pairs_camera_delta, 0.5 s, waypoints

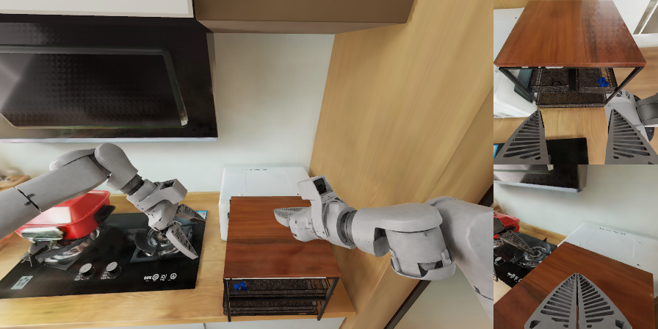R 90 140 575, -41 13 90, 86 -26 43, 0. L -152 228 626, 57 70 43, 1 52 -85, 119. Base. Camera 747, 1 -87 -50

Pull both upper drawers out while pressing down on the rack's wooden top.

R: position x=+0 y=+5 z=+7 rotation rx=+0.3 ry=+0.1 rz=-0.1 | L: position x=+21 y=+9 z=+4 rotation rx=-0.1 ry=+1.2 rz=-0.1 | base forward=+2 left=+0 turn_left=+0.0
